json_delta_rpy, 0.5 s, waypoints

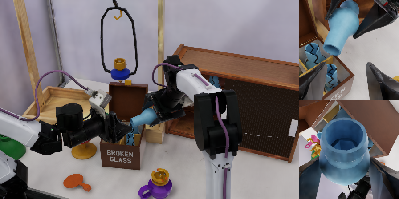R 347 -12 191, 30 42 -86, -59 -63 -51, 59. L 249 46 215, 85 -52 -4, -51 -85 8, 49. Camera -545 -301 884, 79 26 -55, 31 -95 0

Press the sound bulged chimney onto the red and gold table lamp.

{"right": {"position": {"x": -11.8, "y": 3.7, "z": -1.7}, "rotation": {"roll": 3.0, "pitch": 8.7, "yaw": -0.6}, "grip": 0.51}}
